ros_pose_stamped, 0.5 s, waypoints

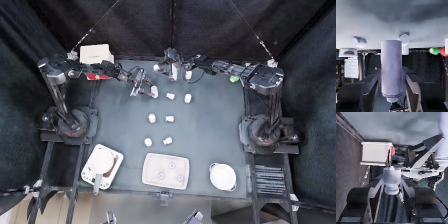R 282 73 155, 1 92 -38, -100 -2 -7, 23. L 190 80 81, -26 -90 -36, 96 -28 1, 31. Camera -235 -12 1015, 32 1 -95, 5 -100 0
right_pose: {position: {x: 0.2816, y: 0.0731, z: 0.1548}, orientation: {x: -0.607, y: 0.569, z: 0.376, w: 0.409}}
right_gripper: {position: 0.0231}
left_pose: {position: {x: 0.1903, y: 0.0798, z: 0.0811}, orientation: {x: 0.661, y: 0.492, z: -0.452, w: 0.341}}
left_gripper: {position: 0.0311}

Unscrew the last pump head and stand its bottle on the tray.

right_pose: {position: {x: 0.2767, y: 0.0398, z: 0.0615}, orientation: {x: -0.543, y: 0.749, z: 0.139, w: 0.353}}
right_gripper: {position: 0.0000}
left_pose: {position: {x: 0.0021, y: 0.0297, z: 0.0997}, orientation: {x: 0.632, y: 0.526, z: -0.433, w: 0.369}}
left_gripper: {position: 0.0004}
